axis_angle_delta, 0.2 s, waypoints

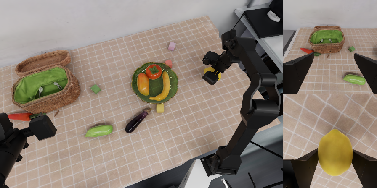R 393 -473 63, 6 0 -100, 49 -87 3, 56. L 353 294 302, 78 0 -62, -1 -100 -1, 86. Camera 146 2 756, 36 -13 -93, -33 -94 0

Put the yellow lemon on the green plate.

right position: 0.2 1.1 2.8; rotation: -0.41 -0.14 -0.90 0.3; gripper: 1.6
left position: 0.0 0.0 0.0; gripper: 8.6
